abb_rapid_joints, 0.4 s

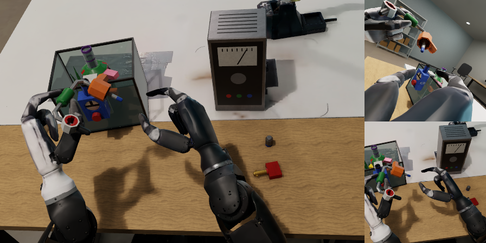R joints -24 -10 30 -8 -3 3 -9, 431 34 219, 17 97 19, 84 -25 49, 34, tips -19 74 181, -21 132 190, -26 87 129, -44 91 126, -64 96 121. L joints -8 0 -22 -24 40 12 50, 377 141 293, 75 -48 45, 13 78 62, 17, tips 10 99 157, 9 149 162, 19 114 109, 37 109 105, 54 114 103. Camera 12 -189 710, 60 23 -76, 19 -97 -14
T_ROB_R: MoveAbsJ [-24.0,-10.1,29.5,-8.5,-3.4,3.2,-8.6], vmax, fine, tool0;
T_ROB_R: g_MoveTo 34.0;
T_ROB_R: Set_thumb [-18.7,73.7,180.9];
T_ROB_R: Set_index [-20.7,131.8,189.9];
T_ROB_R: Set_middle [-26.3,87.1,128.5];
T_ROB_R: Set_ring [-43.8,90.8,126.4];
T_ROB_R: Set_little [-64.5,96.0,121.0];
T_ROB_L: MoveAbsJ [-7.8,-0.4,-22.4,-24.0,39.8,11.9,50.3], vmax, fine, tool0;
T_ROB_L: g_MoveTo 17.4;
T_ROB_L: Set_thumb [10.5,99.1,157.1];
T_ROB_L: Set_index [9.4,149.0,161.6];
T_ROB_L: Set_middle [19.4,114.2,109.3];
T_ROB_L: Set_ring [36.5,109.3,105.4];
T_ROB_L: Set_little [54.0,113.6,103.0];

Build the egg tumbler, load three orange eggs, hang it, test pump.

T_ROB_R: MoveAbsJ [-26.5,-20.6,27.5,-7.7,1.5,7.6,0.2], vmax, fine, tool0;
T_ROB_R: g_MoveTo 38.6;
T_ROB_R: Set_thumb [-18.7,74.2,180.8];
T_ROB_R: Set_index [-20.7,131.3,189.9];
T_ROB_L: g_MoveTo 0.0;
T_ROB_L: Set_index [9.4,148.8,161.5];
T_ROB_L: Set_ring [36.5,109.4,105.2];
